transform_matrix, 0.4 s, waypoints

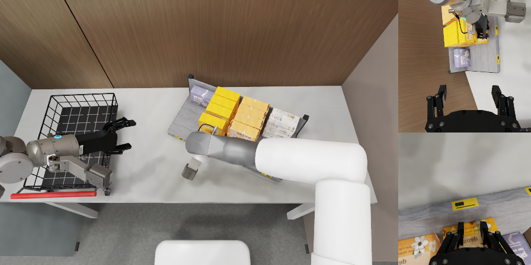R 529 -31 44, 48 -3 -88, 42 88 20, 26. L 432 185 292, 48 -68 -56, -49 32 -81, 71. Camera 139 -25 879, 45 3 -89, 0 -100 -3
right matrix: -0.767 0.424 0.482 0.529 0.467 0.883 -0.033 -0.031 -0.439 0.200 -0.876 0.044; gripper: 0.026
left matrix: -0.730 -0.490 0.476 0.432 -0.659 0.320 -0.681 0.185 0.181 -0.811 -0.557 0.292; gripper: 0.071

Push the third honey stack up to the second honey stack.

right matrix: -0.765 0.424 0.485 0.541 0.468 0.883 -0.033 -0.037 -0.442 0.202 -0.874 0.044
left gripper: 0.072
